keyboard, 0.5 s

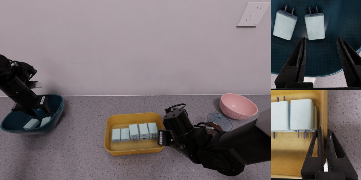R 116 428 254, -16 73 66, 99 16 6, 7. L -403 404 333, -1 99 13, 97 -2 23, 49. Camera 489, 0 64 77, 100 0 0

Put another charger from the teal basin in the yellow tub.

R> x6 L> a3 f15 w1 q3 j1 x1
